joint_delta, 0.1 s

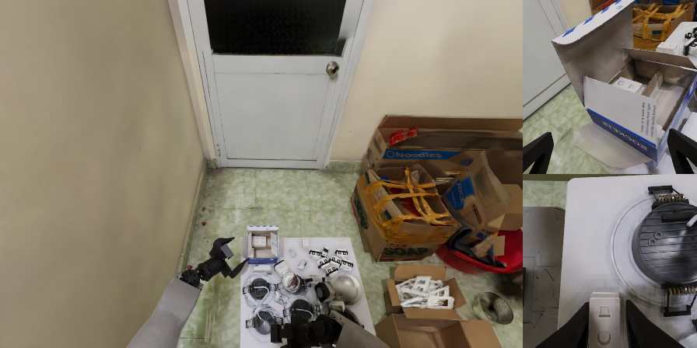R joints 1 -27 48 83 21 -15 43, 305 -5 31, 0 54 -84, 100 0 -1, 29. L joints 5 17 -19 -56 -3 -28 30, 578 147 100, 66 -70 -28, -75 -61 -24, 89. Torso joints -275. Base. Camera 161 61 985, 66 1 -75, 1 -100 0

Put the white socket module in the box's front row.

R500500500500500500500489 B500500500
